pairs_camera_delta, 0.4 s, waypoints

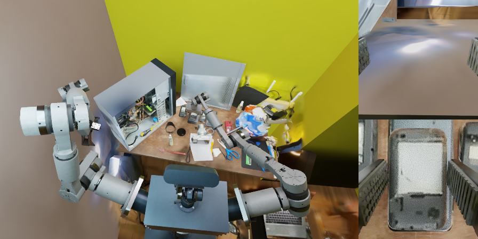R 106 -48 1412, 7 15 99, 98 18 -9, 53. L -408 84 960, -1 54 84, -9 84 -54, 81. Camera 1210, 1 -54 -84

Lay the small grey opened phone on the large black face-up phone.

R: position x=+5 y=+9 z=+11 rotation rx=+0.0 ry=+0.1 rz=-0.1 grip=-8
